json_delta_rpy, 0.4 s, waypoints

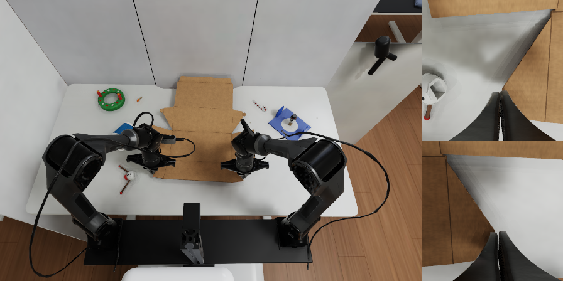R 190 -160 53, -9 -11 -99, -4 -99 11, 0. L 210 175 55, -8 12 -99, -6 -99 -12, 0. Camera -143 -25 933, 48 -2 -88, -1 -100 1

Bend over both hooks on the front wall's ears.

{"right": {"position": {"x": 1.8, "y": -20.5, "z": 12.3}, "rotation": {"roll": 0.3, "pitch": 0.3, "yaw": -0.6}}, "left": {"position": {"x": 4.7, "y": 19.6, "z": 12.2}, "rotation": {"roll": -0.5, "pitch": 0.3, "yaw": 0.7}}}
